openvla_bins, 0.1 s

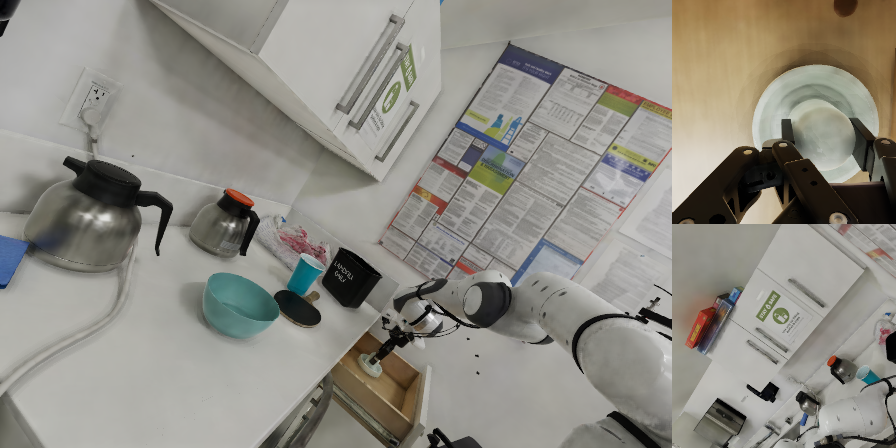R 146 518 1247, -68 71 18, 32 7 94, 44. Camera 384, 53 -84 -12

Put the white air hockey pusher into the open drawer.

129 127 128 129 126 128 187
